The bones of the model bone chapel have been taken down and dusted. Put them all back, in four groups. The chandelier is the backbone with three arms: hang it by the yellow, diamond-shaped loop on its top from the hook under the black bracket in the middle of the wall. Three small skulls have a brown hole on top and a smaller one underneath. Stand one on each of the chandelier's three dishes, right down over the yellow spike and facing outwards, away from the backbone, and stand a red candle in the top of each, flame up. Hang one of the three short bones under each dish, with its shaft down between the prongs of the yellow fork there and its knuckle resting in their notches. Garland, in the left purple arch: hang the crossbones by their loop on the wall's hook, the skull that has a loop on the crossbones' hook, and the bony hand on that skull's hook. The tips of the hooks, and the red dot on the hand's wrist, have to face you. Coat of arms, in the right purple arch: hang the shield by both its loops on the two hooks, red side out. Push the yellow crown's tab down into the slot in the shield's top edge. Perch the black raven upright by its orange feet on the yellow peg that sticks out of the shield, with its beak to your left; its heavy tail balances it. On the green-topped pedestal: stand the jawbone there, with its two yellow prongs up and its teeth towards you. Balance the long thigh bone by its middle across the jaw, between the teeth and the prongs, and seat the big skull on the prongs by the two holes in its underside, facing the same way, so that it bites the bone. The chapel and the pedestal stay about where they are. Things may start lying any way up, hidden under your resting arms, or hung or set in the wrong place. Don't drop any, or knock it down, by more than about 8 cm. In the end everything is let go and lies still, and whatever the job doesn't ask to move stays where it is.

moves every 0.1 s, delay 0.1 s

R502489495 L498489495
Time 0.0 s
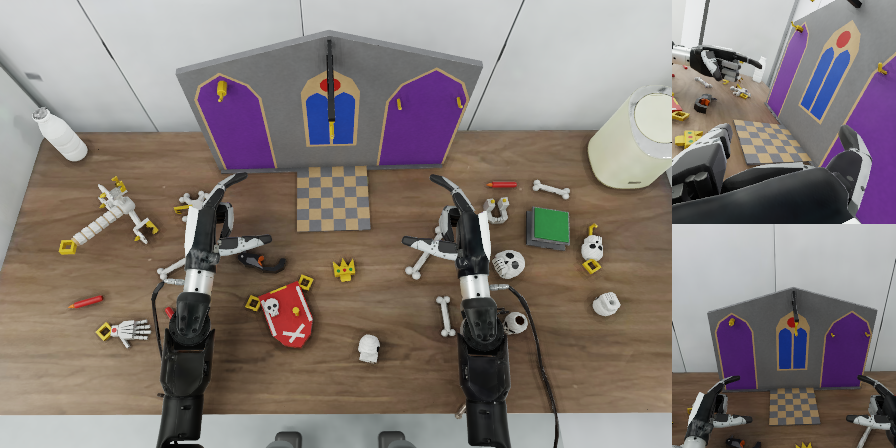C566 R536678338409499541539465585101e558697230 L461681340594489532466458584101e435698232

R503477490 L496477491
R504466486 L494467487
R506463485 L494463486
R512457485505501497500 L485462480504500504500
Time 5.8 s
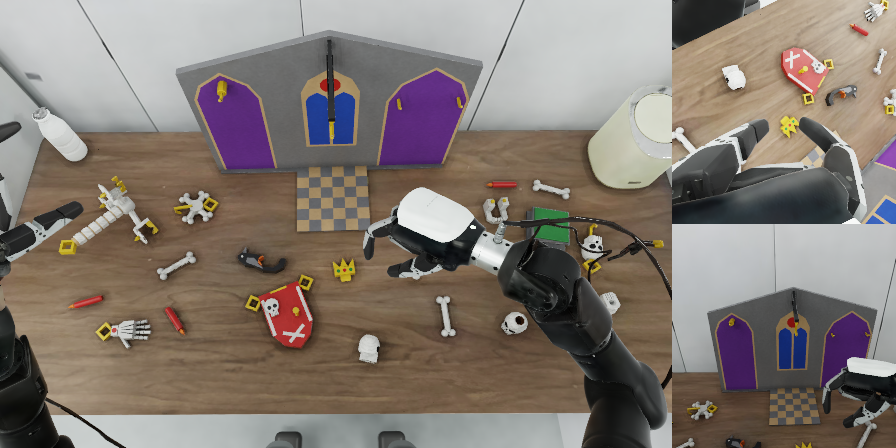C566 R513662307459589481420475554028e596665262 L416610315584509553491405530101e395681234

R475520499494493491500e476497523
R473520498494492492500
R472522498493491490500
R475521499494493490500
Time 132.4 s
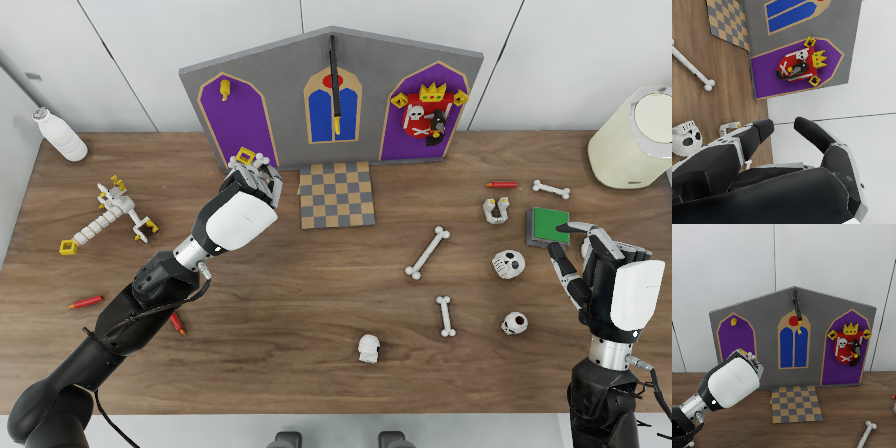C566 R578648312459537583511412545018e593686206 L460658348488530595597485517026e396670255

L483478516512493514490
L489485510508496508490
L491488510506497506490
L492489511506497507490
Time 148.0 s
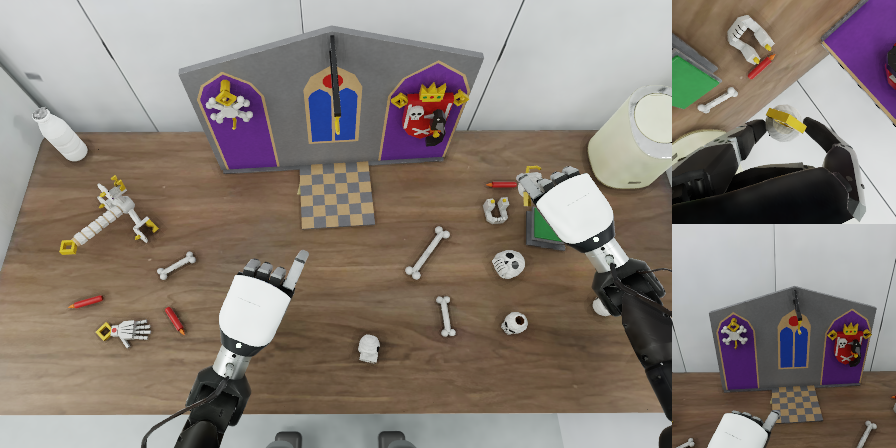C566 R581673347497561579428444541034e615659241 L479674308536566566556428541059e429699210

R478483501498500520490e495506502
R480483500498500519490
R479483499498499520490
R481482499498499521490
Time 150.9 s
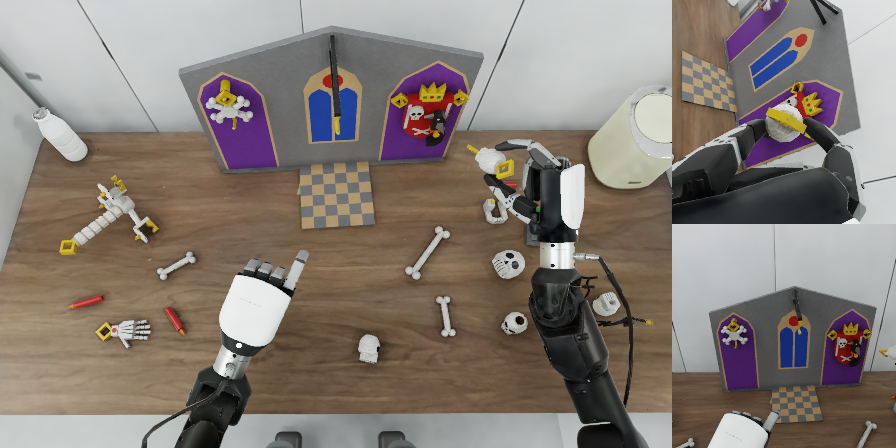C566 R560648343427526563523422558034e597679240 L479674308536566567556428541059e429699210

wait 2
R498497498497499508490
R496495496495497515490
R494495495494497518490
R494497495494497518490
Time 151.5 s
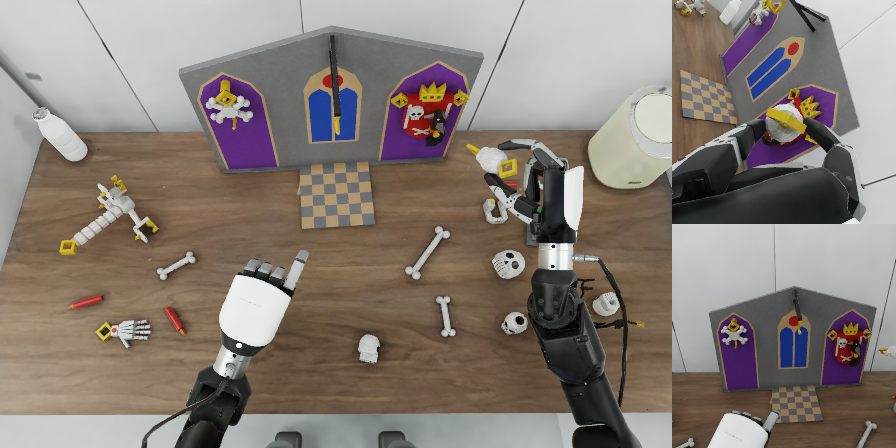C566 R560647342422517561534430563034e595681239 L479674308536566567556428541059e429699210

R494498494493497518490
R493499494493496518490
R493500494493496518490
R494501494493497518490
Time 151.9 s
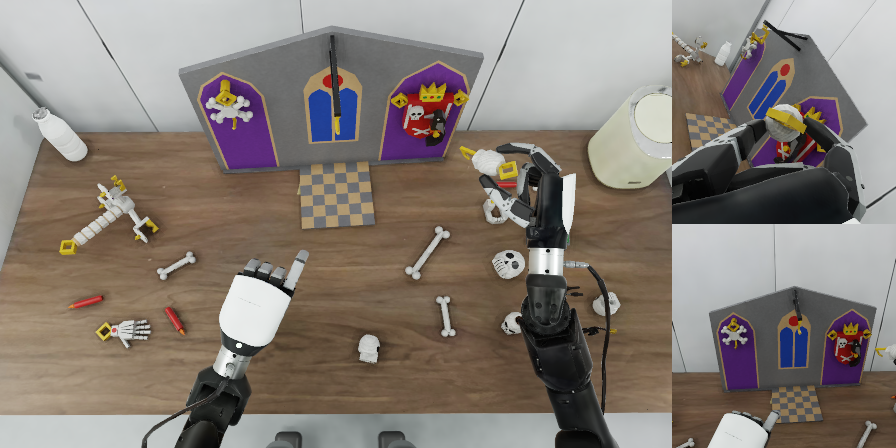C566 R558646341417501556547448571034e589685238 L479674308536566567556428541059e429699210

R493503493492497517490
R491504493492496517490
R491505493492496517490e496504495
R492506493491496517490e500502495
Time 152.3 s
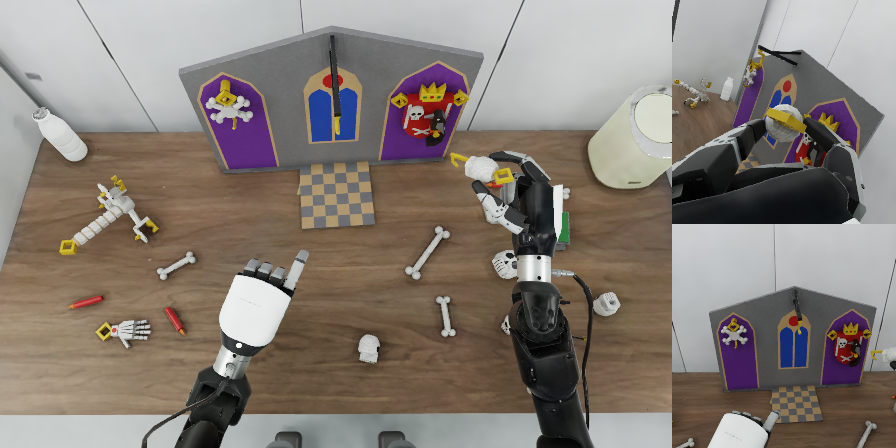C566 R555648339416485553555470578034e584688236 L479674308536566567556428541059e429699210

R490509493491496515490
R488509492491495515490
R486511492490495516490e501501495
R487511492490495515490e507498496
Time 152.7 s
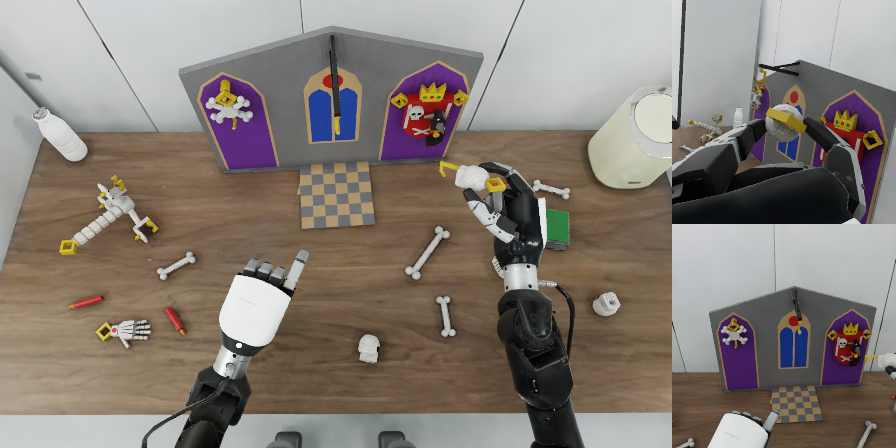C566 R552652336418473551554494584034e583690234 L479674308536566567556428541059e429699210

R484511491490494514490
R483511491490495514490
R481512491490495514490
R478515490489494514490
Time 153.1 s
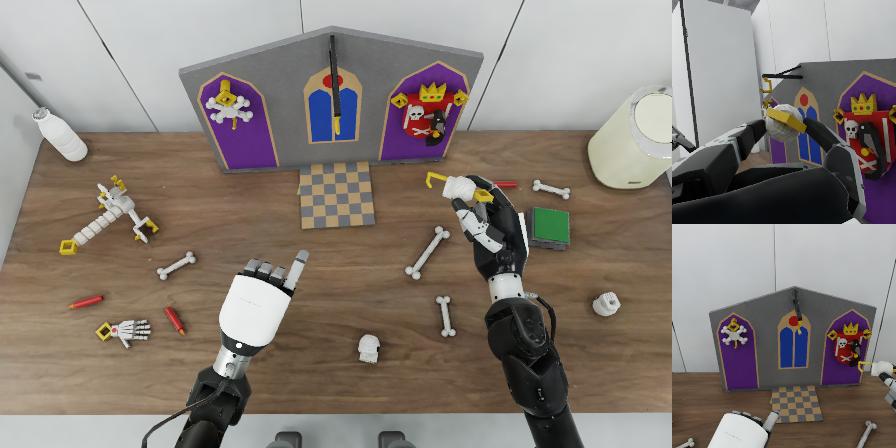C566 R546656333422463550547517587034e583690233 L479674308536566567556428541059e429699210

R476516490489493515490e499501497
R476517490489493514490e500501497
R474517489489493514490
R474517489488494514490
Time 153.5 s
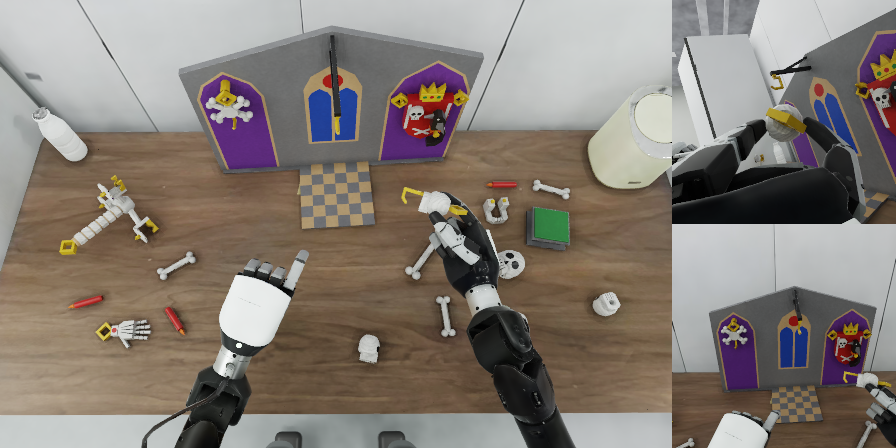C566 R537663330426455549533539586034e581691232 L479674308536566567556428541059e429699210

R470518489488493514490e494503499
R468519488488493514490e498501500
R467519489488493513490
R466518490488493513490
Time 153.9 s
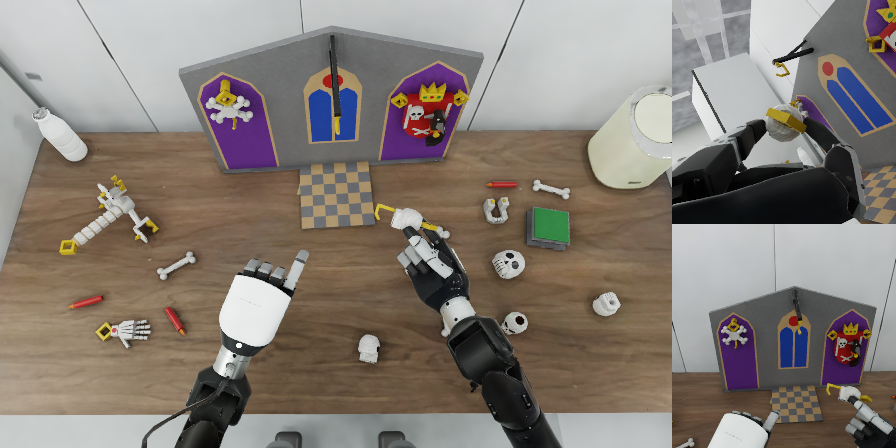C566 R526669325431448551515558580034e578692231 L479674308536566567556428541059e429699210

R475511493493496509490
R475512494493497508490e500498507
R470514494491496510490e502497510
R471514494492494507490
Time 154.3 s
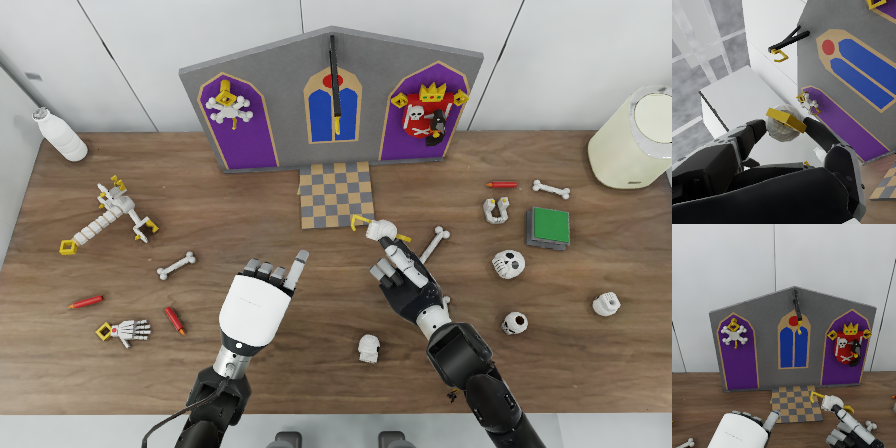C566 R515675322437444554502569573034e574694231 L479674308536566567556428541059e429699210

R469511495493495507490
R467510495493496509490
R463511495492496510490e481504506
R463510495493496509490e482502507
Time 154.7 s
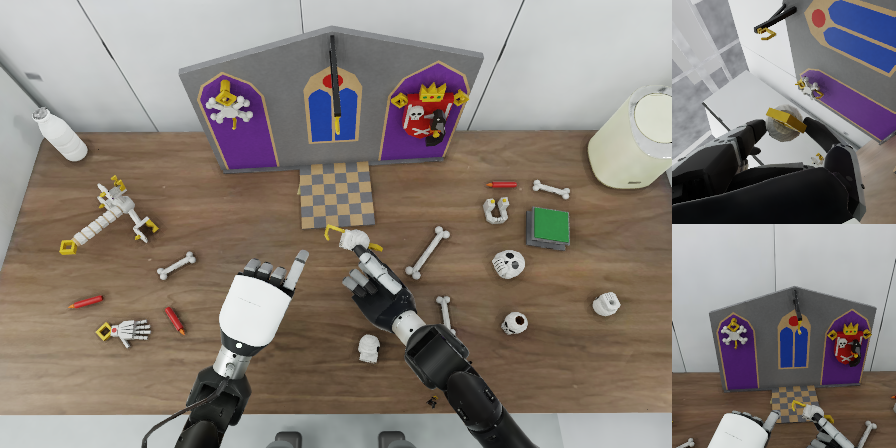C566 R503679320440443556489575565034e570695233 L479674308536566567556428541059e429699210

R466507496495496506490
R471505497496497506490
R476503497497497505490
R484503498498498503490
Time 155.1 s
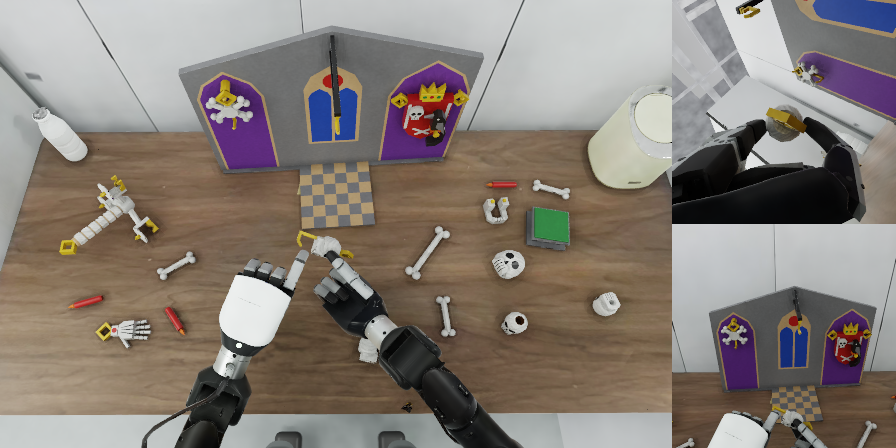C566 R493682319442442557481578560034e564695234 L479674308536566567556428541059e429699210

R487502499499499502490
R488501500499499502490
R488501499
R490501500500500502490
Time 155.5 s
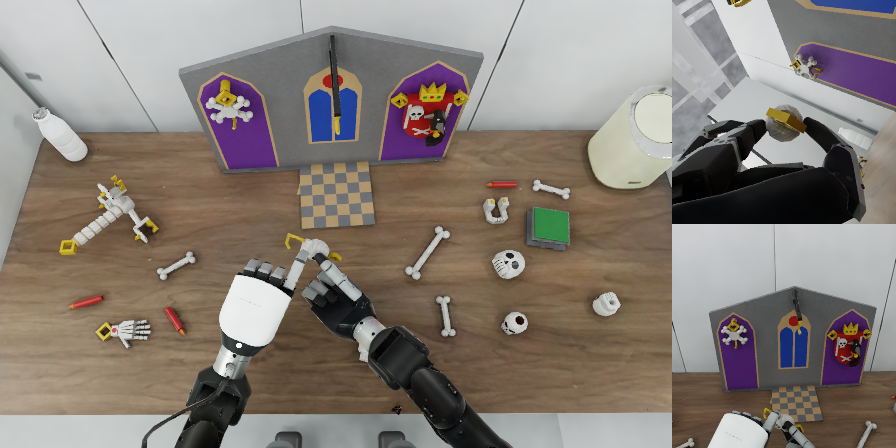C566 R489683318442442557478579558034e560696234 L479674308536566567556428541058e429699210

R491501500499500502490
R491501499
R491502499499499501490
R493502499
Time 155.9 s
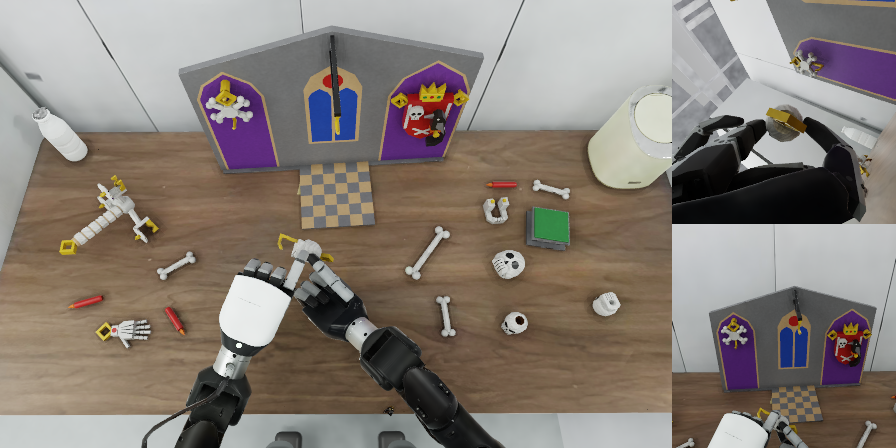C566 R485683318444441558476579556034e558696234 L479674308536566567556428541058e429699210

R497501500
hold
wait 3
L504504509498500500500
L508508515497500499500
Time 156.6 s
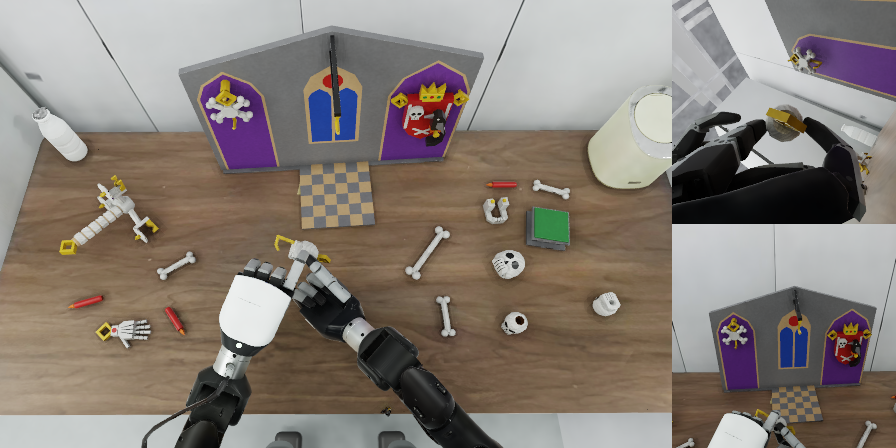C566 R485683318443441558476579556034e557696234 L479674309535566566556428541058e430700211

L507507514497500499500
L506507512
L505508510
L505509510
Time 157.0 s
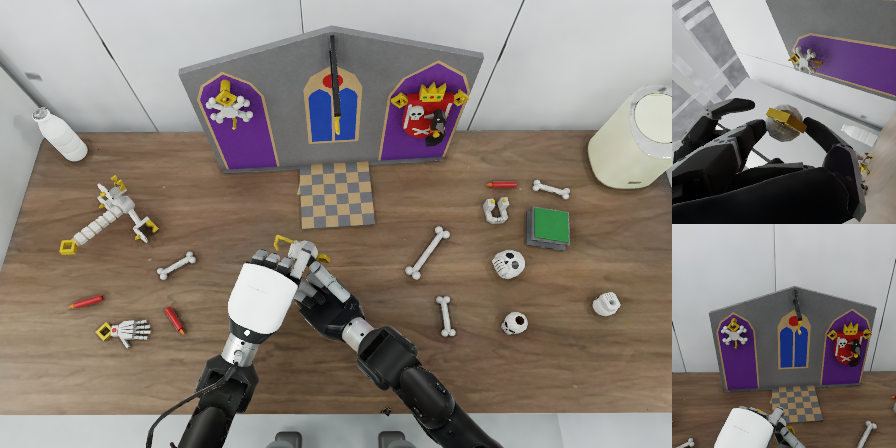C566 R485683318443441558475579556034e557696234 L482678314536568564556429543058e432700215

L503506508
L503504507
L503504506
L503504506
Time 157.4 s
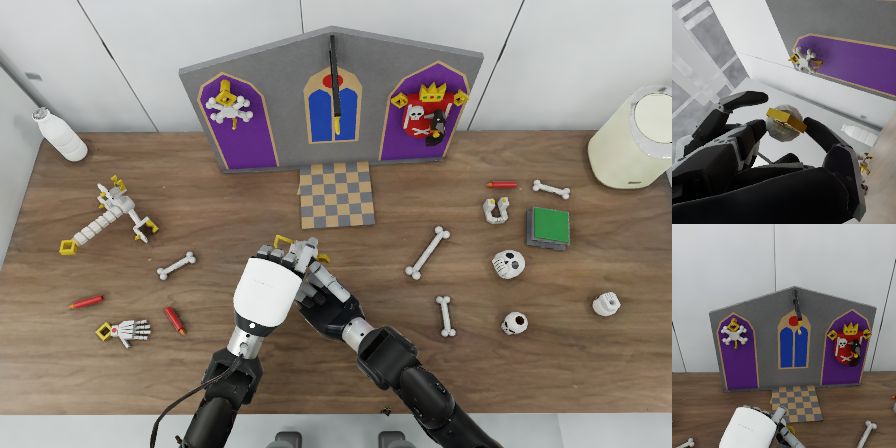C566 R485683318443441558475579556034e557696234 L483680316536568564556429543058e433700217

L503505506
L503504505
L502502503
hold
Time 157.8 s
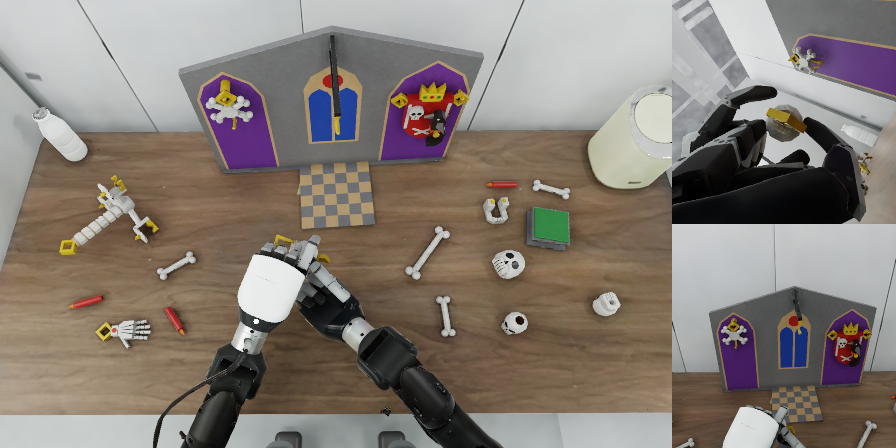C566 R485683318443441558475579556034e557696234 L484682318536568564556429543058e434700218

hold
hold
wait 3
L500500500500500501460
L500500500500500501460
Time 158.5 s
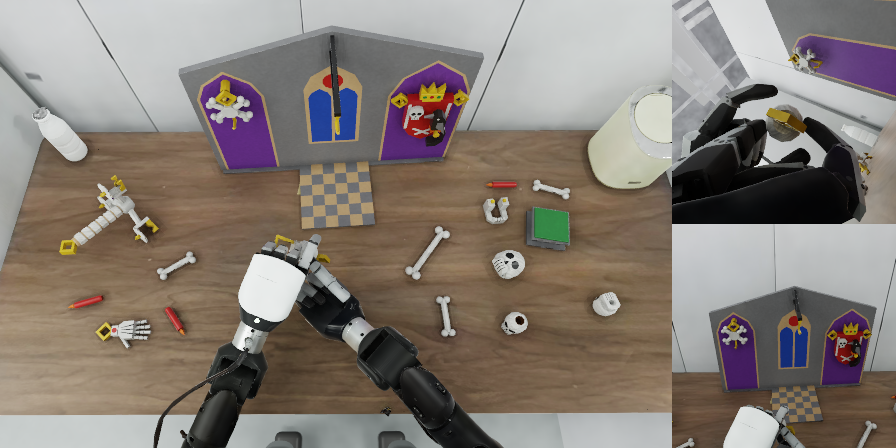C566 R485683318443441558475579556034e557696234 L484682318536567565556429543036e434700218

L500500500500500500469
L500500499500500500471
L500500499500500500471
L500500499500500500471
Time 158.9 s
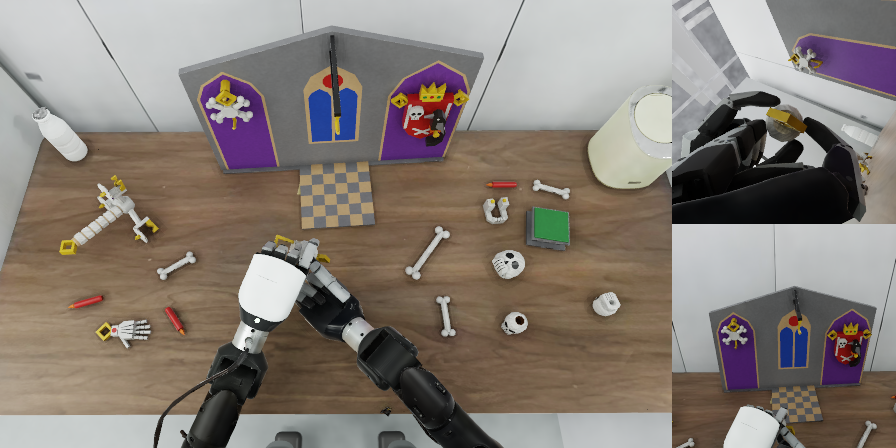C566 R485683318443441558475579556034e557696234 L484682318536567565556429543036e434700218

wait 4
R500500500500500500527
R500501500500500500527
R500500500500500500521
R500500500500500500506
hold
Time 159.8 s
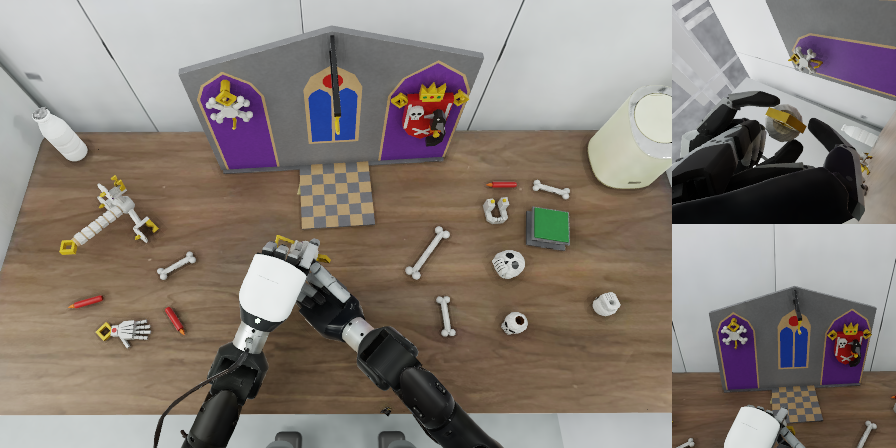C566 R485683318443441558475579556047e558696234 L484682318536567565556429543036e434700218

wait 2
R510501501
R520502501
R528503502
R534501503
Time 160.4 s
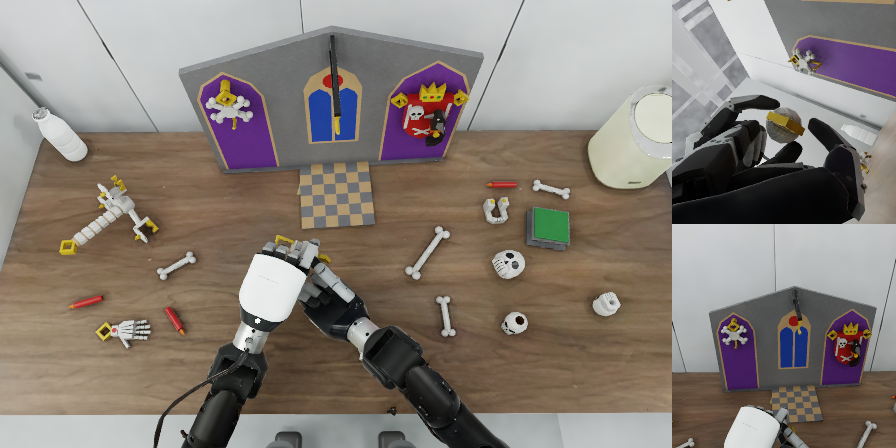C566 R489684318443441557475579556047e562696234 L484682318536567565556429543036e434700218

R533491502505502494500
R532480501510503489500
R527476499512503486500 L506497492500505496490
R523479498512503485500 L513493484499509492490
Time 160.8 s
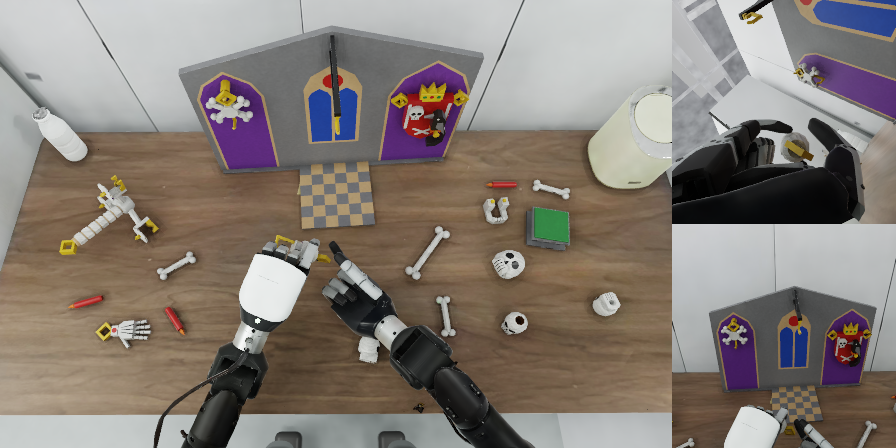C566 R501679319438443555486576563048e571694234 L485681317538567564555428542036e434700217

R521484498512503484500e526489509 L517487477499513489490
R520488497511503483500e527488510 L518484473500514487490
R520492497509503482500 L515481471501514486490
R520493496508503482500 L513480471500514486490
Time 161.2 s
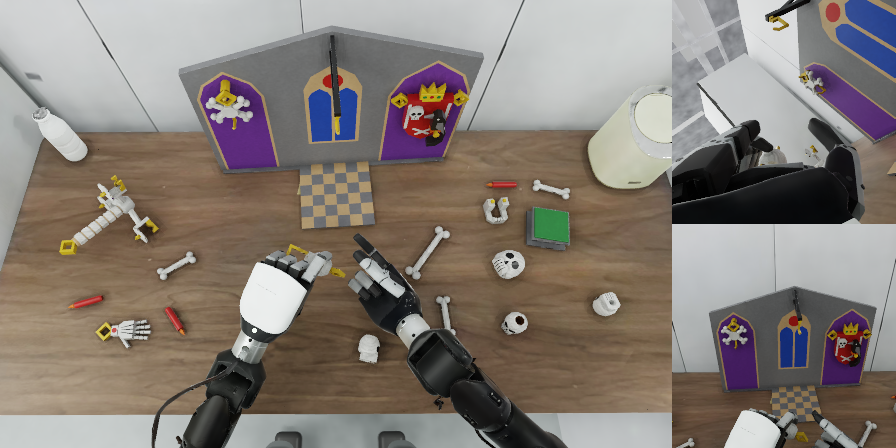C566 R510675319429451551507567574048e579690236 L491676308560558554548419534036e432700215

R520494496509503482500 L510478471500513486490
R520495497509503481500 L508476472501512485490
R520497497508502481500 L506475472501512484490e485497495
R520497497507502482500 L504474472500512484490e482496497
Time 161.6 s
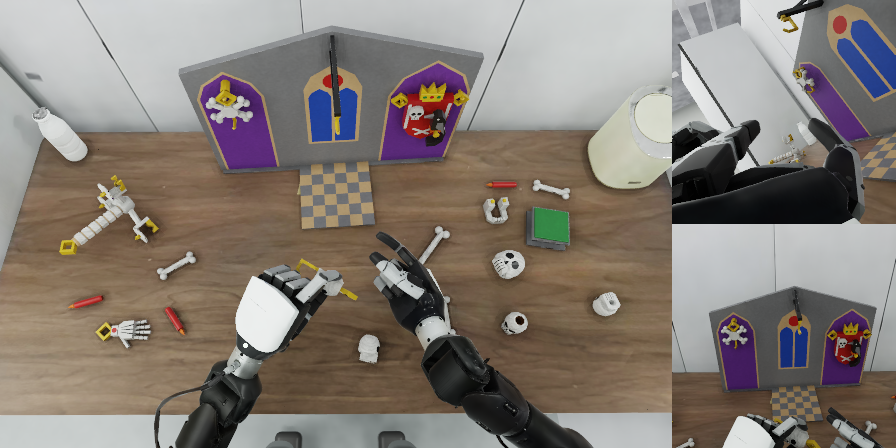C566 R518673318421464550526555580048e586687237 L495666298580543542534410526036e429699212

R521497497508503482500 L500474473500512485490
R521497497508503481500 L498472474500511484490
R521498497508502481500e523484504 L495471476499510483490
R521497497508502482500e524483503 L493471477499509483490e487496498
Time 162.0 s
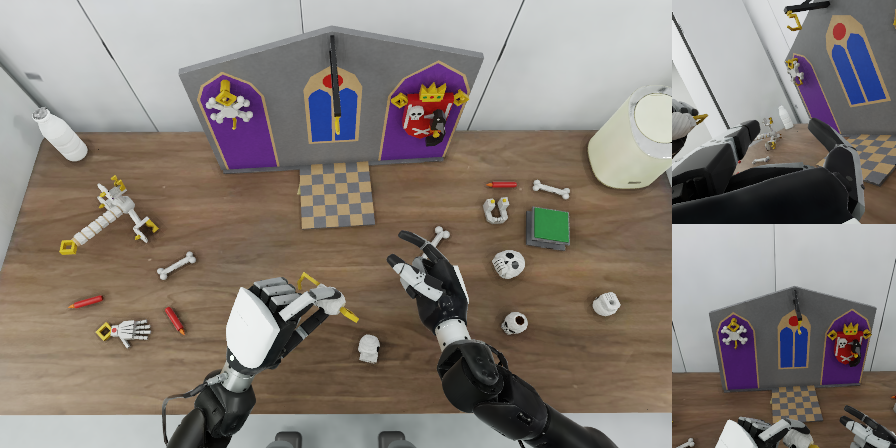C566 R526672317416479551541538583048e593683238 L494656289593523528517404524036e424698211

R521496497509502482500 L490471480499509482490e485496500
R520496496509501482500 L489472482498509483490
R520496496509500482500 L487473485498508483490
R522496496509501482500 L485472485498507482490
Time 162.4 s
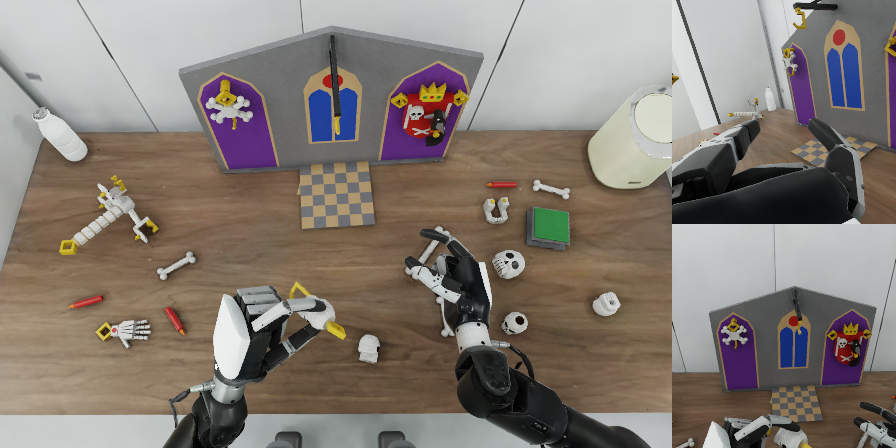C566 R534669317415493551550516585048e601677237 L490645282599500517496404527036e421697210

R523495496509501482500 L482475489496506482490e491497500
R522495497509502482500 L481477491495506482490e490497501
R524494498509503482500 L482480495494506483490
R525492498509503483500 L482481498494506483490
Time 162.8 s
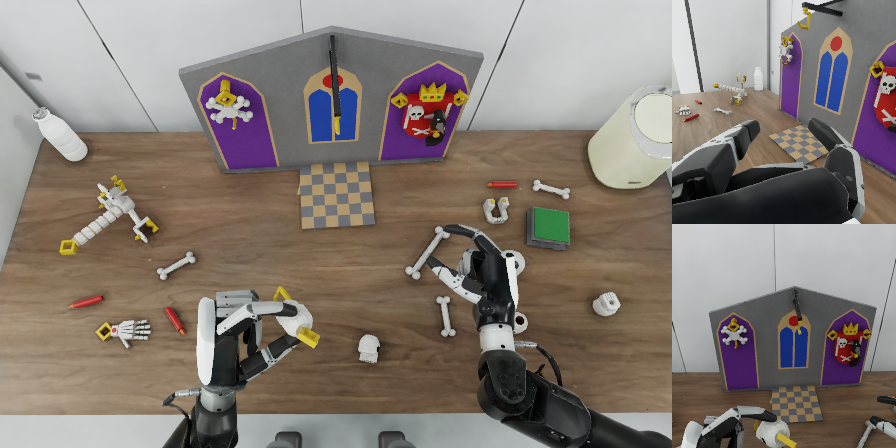C566 R542665316416506554553491584048e608671236 L483636279597476509475410535036e419697210

R526490498510503483500 L481484502492505483490
R525489498511503484500e514490484 L482486505491505483490
R522489497511502484500e511492482 L484489509489504484490
R520490497511502485500 L485492512488504484490
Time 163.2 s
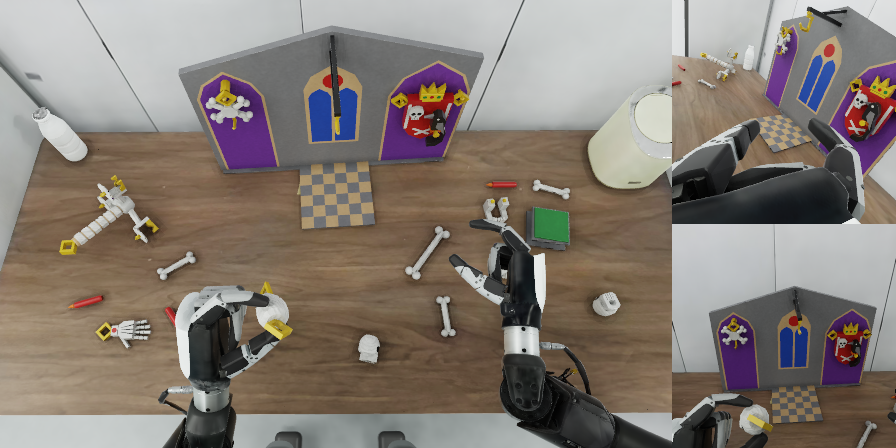C566 R550660315419514558551466579048e614666232 L477632281590457507459423549036e420697210

R519489497511502484500 L490496516487504486490
R516488497512501485500 L494500520486504488490
R513487497512500485500e509492486 L502506526484505491490
R512489497511500484500e507495485 L508509529484505494490
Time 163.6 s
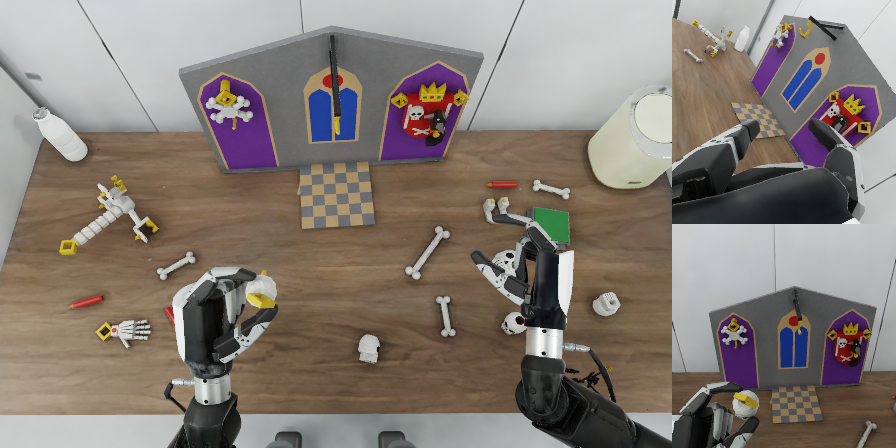C566 R555653314423520561542442570048e618662229 L475634289582445512452444567036e424698212

R513492498509502487500 L513510530486504498490
R513494499508503488500 L514510530488502500490
R511494499507502489500 L514510530489502501490
R511494499507502489500e502500487 L513506533492501500490e507497535
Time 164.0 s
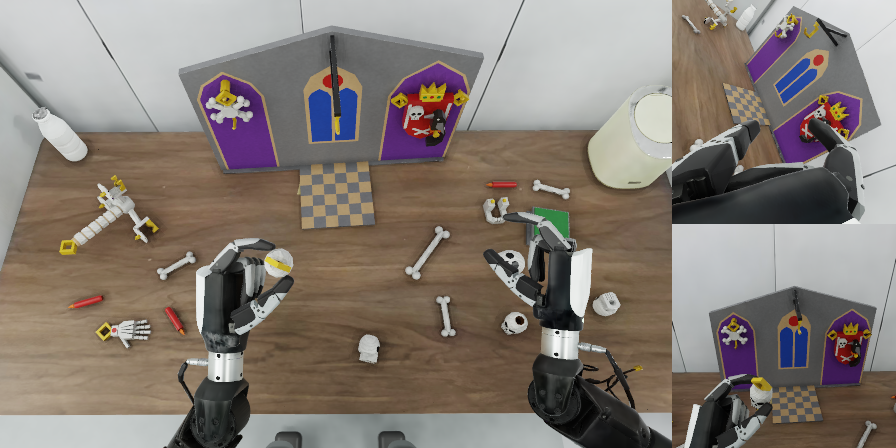C566 R559649313428524566532428561048e619660225 L480639300583447519455458579036e428699221

R513495499507503489500e500503485 L510501537495499499490e506495540
R515497499506505490500 L510498538496498499490
R517500500504506490500 L506498538497497499490
R518500500504506489500 L500499539498495499490e506492533
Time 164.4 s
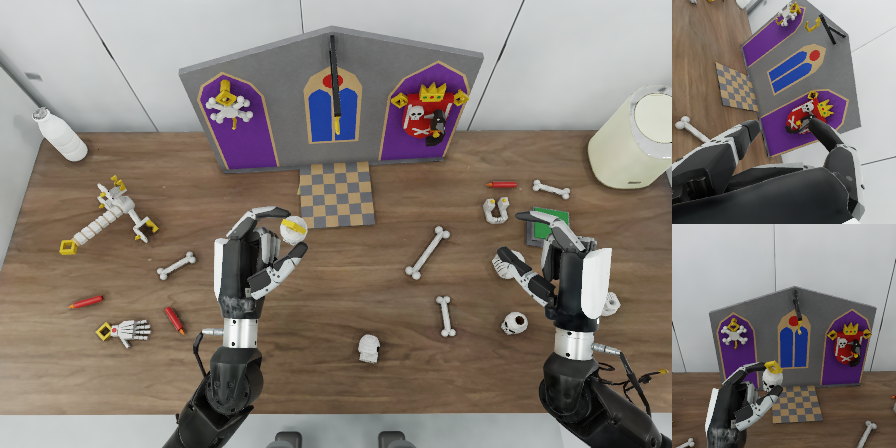C566 R563647312435528571523419554048e620660221 L483640314582448524453464581036e431697232

R520499501505507488500e500502486 L495500540498494499490e501490532
R521501501504508489500e498506483 L493504538497494499490
R525504501502509491500 L491507536496493499490
R524506500501509491500 L488510536495492499490
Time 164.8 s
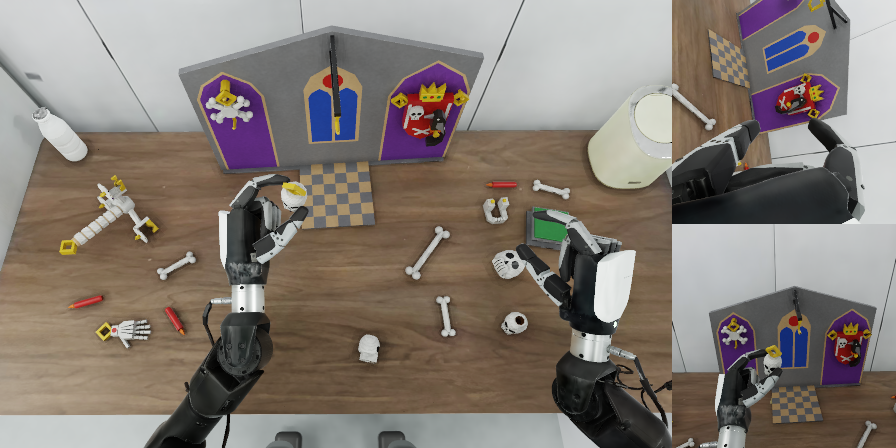C566 R570647313446532578516413547048e621659217 L481643328579449534446468578036e433695242

R521504500500508492500e499503486 L488514534494493499490e498491520
R519503499500507494500e497506485 L487516532494493499490e494491519
R519504499500507495500 L487517530494493500490
R512504499500505497500 L484520528494493499490
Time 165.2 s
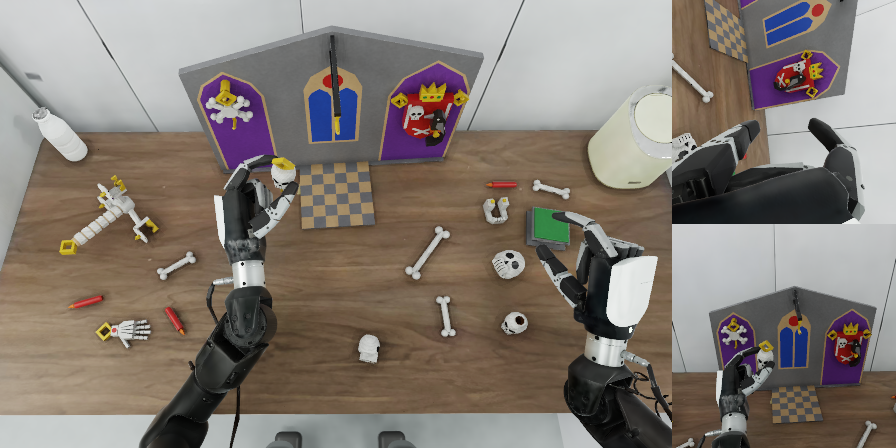C566 R576647312456535583512411544048e621660214 L477649340575451545438476575036e434693247

R506502500 L482523527493493499490
R502501500e494510493 L480524526493492498490e499495510
Re492512492 L478522523495491497490e500496508
R502501499 L476520521497491496490
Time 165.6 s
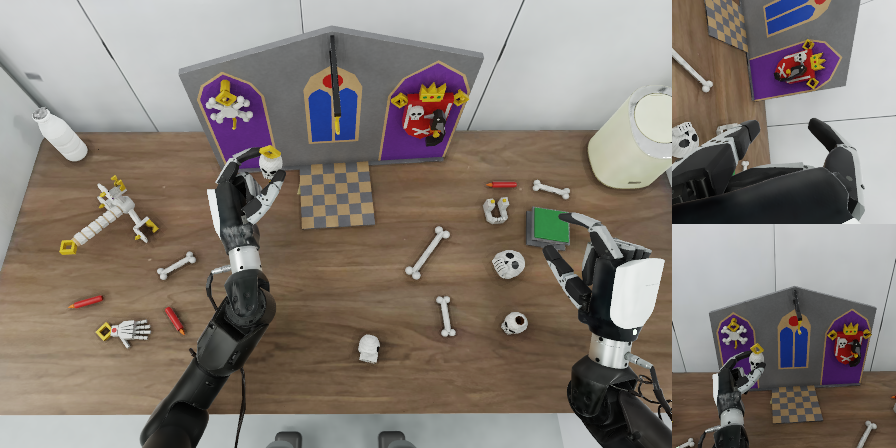C566 R577648313458536583511411544048e620661212 L469658349568454557430484570036e434691250

R502501499 L475520520497491496490
L473520517498490495490
Re492511494 L476517512499492495490
Re490513493 L480514508500493496490
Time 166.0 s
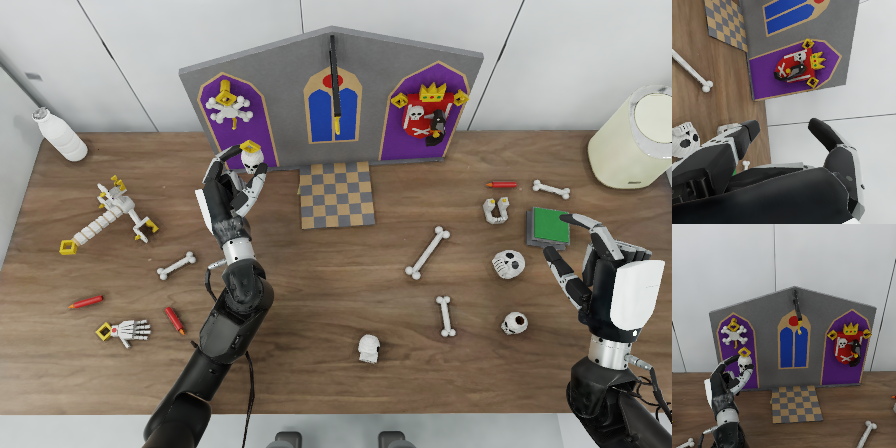C566 R578648312459536583511411544048e618663211 L460665355559452565422489562036e436691251

L484511506500494497490
L489509505500496497490
L493505507500497498490e510501501
Re490513494 L495502509e510499504
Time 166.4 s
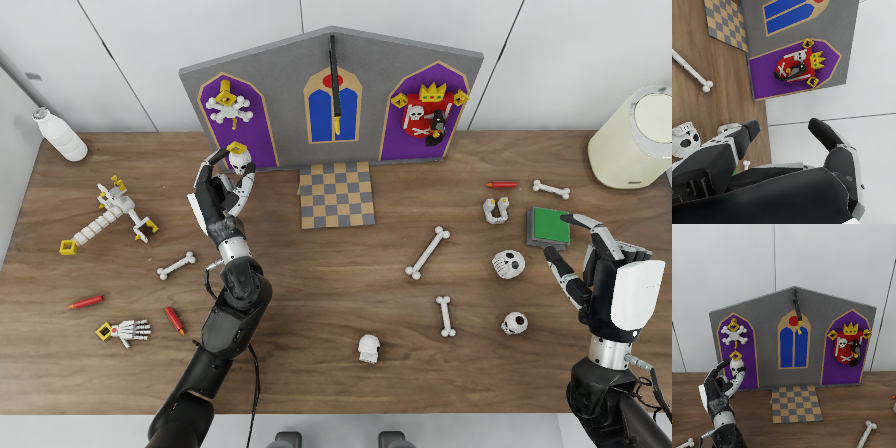C566 R578648312459536584512411544048e616666209 L454669357553450569418491557036e437691252

Re488515493 L498500509
L499499509
L499499508501500499490
L499499508
